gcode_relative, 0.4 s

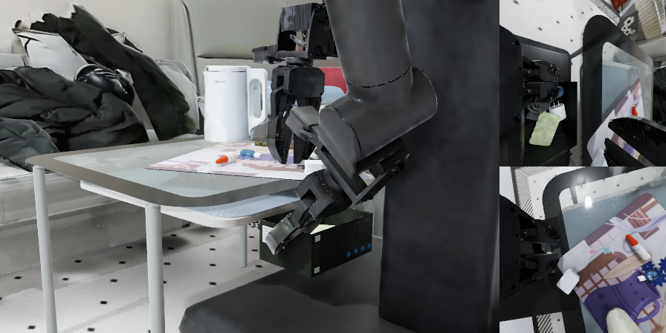R 88 42 47, 6 7 -100, -21 -97 -8, 22. L 20 138 -78, 67 0 -74, 0 -100 0, 2. Camera -510 720 198, 71 -68 -18, -69 -72 0

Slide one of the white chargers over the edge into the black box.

T1 G91 G1 X20.7 Y-75.9 Z1.6 A0.6 B0.4 C-21.7 S14.1
T2 G91 G1 X0.0 Y0.0 Z0.0 A0.0 B0.0 C0.0 S0.0
